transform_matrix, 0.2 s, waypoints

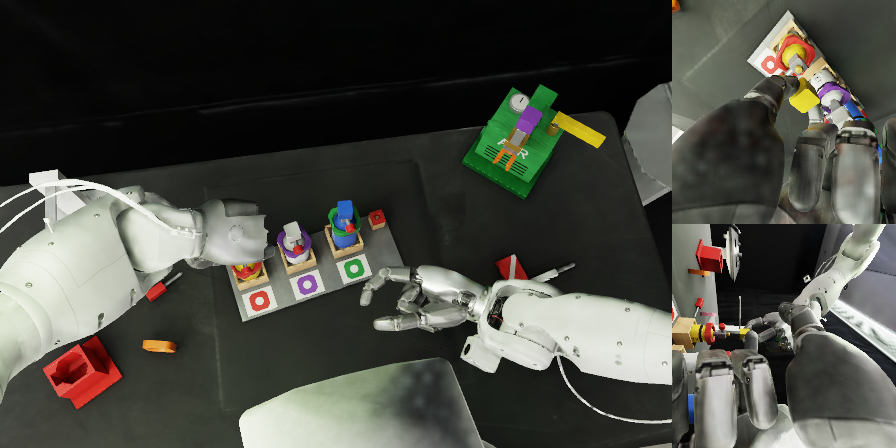R 322 -59 173, -25 97 1, -79 -20 58, 38, tips -54 -71 200, -51 -117 200, -27 -76 100, -7 -79 93, 14 -82 84. L 455 114 154, 27 2 -96, 16 -99 2, 19, tips -44 81 193, -43 109 194, -26 77 98, -6 78 94, 16 80 88. Camera 170 25 1028, 32 -6 -94, -18 -98 0
right matrix: -0.564 -0.788 -0.245 0.322 -0.135 -0.205 0.969 -0.059 -0.814 0.580 0.009 0.173; gripper: 0.038; thumb: -0.054 -0.071 0.200; index: -0.051 -0.117 0.200; middle: -0.027 -0.076 0.100; ring: -0.007 -0.079 0.093; little: 0.014 -0.082 0.084
left matrix: 0.951 0.159 0.266 0.455 0.159 -0.987 0.022 0.114 0.266 0.021 -0.964 0.154; gripper: 0.019; thumb: -0.044 0.081 0.193; index: -0.043 0.109 0.194; middle: -0.026 0.077 0.098; ring: -0.006 0.078 0.094; little: 0.016 0.080 0.088

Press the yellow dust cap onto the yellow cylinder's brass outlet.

right matrix: -0.565 -0.787 -0.246 0.322 -0.137 -0.205 0.969 -0.059 -0.813 0.582 0.008 0.173; gripper: 0.040; index: -0.051 -0.117 0.199; little: 0.014 -0.082 0.085
left matrix: 0.951 0.163 0.263 0.458 0.163 -0.986 0.022 0.118 0.263 0.022 -0.965 0.148; gripper: 0.000; middle: -0.026 0.077 0.099
